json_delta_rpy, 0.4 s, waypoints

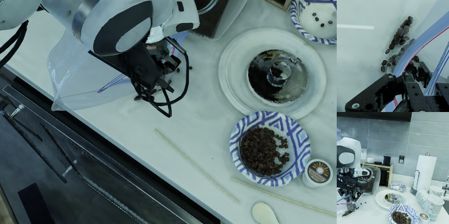R 500 116 18, -1 0 -100, -42 91 0, 18. Camera 297 -290 836, 21 34 -92, 85 -52 0

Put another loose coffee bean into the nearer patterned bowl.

{"arm": {"position": {"x": 0.2, "y": 0.1, "z": -3.0}, "rotation": {"roll": 0.0, "pitch": -0.1, "yaw": 0.0}, "grip": 0.00}}
